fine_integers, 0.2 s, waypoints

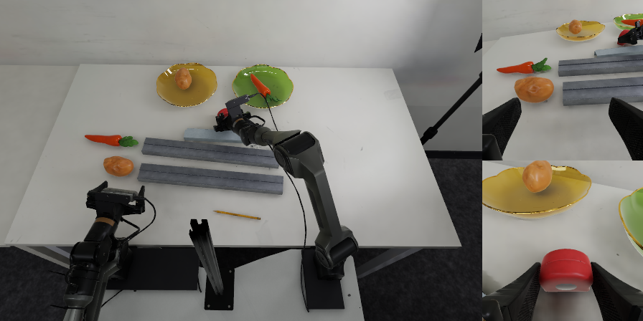R 529 9 28, 76 42 -50, 48 -88 0, 56. L 177 291 120, 93 -4 -36, -8 -99 -11, 100. Camera -195 -36 889, 52 -2 -85, 0 -100 2
52918,890,2813,-24506,-6333,-14074,5554,17659,29103,12008,-25474,2014,-17493,9980

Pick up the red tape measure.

52944,927,2816,-24488,-6303,-13988,9170,17660,29100,12012,-25475,2011,-17496,9980
